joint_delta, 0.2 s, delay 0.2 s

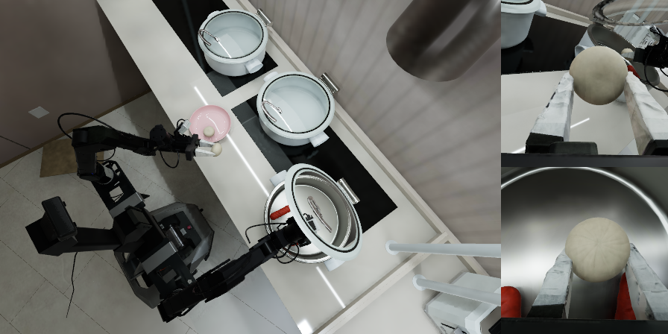R joints -8 133 -110 12 -7 5, 591 -425 96, 78 -22 -59, -27 -96 1, 43. L joints -31 120 -65 -57 -14 -31, 464 10 193, 71 -70 0, -61 -62 50, 43. Camera 371 -336 1009, 19 24 -95, 79 -61 0

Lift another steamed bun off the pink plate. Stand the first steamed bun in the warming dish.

R478583341602494511489 L468524498433544472493
